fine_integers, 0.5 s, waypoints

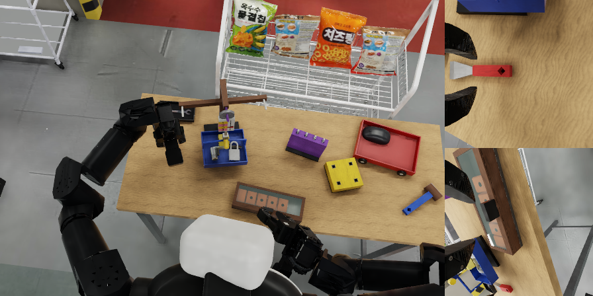R 314 -123 105, 62 33 -72, 5 89 45, 57. L 533 221 64, 13 4 -99, -31 95 0, 47. Camera -8 16 1328, 39 2 -92, 9 -100 2
31356,-12318,10541,2614,24296,5588,5720,53312,22119,6401,-4664,29677,321,4701

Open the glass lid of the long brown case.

30005,-11870,9919,1980,25220,-601,5764,53302,22101,6405,-4672,29676,320,4767
